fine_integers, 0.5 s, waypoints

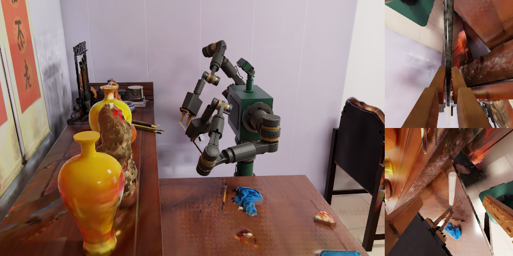R 376 94 294, 43 37 -83, -42 -73 -54, 72. L 341 178 221, 31 -45 -84, 82 57 0, 6. Camera 523 1836 893, -10 -93 -34, -99 11 0
37617,9450,29389,-24946,7450,-4346,7200,34059,17775,22118,12119,23084,-3628,631

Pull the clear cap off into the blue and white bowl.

39070,10154,27374,-24889,7527,-4237,3024,34059,17775,22122,12125,23080,-3626,0
